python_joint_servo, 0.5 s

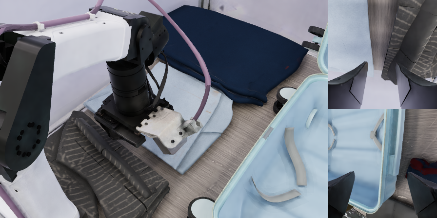R joints -14 70 53 -32 -38 5, 306 -276 170, 65 47 -60, 13 -84 -52, 88. L joints 15 84 58 -61 1 104, 245 402 85, 6 -1 -100, -100 -1 -6, 46. Camera -115 -12 698, 52 46 -72, 65 -76 -1
right.servo_j([-0.242, 1.213, 0.918, -0.566, -0.664, 0.079])
right.gripper.move(0.088)
left.servo_j([0.254, 1.460, 1.015, -1.069, 0.025, 1.813])
left.gripper.move(0.046)

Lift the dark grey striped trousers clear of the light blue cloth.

left.servo_j([0.266, 1.526, 1.001, -0.929, 0.035, 1.836])
left.gripper.move(0.045)
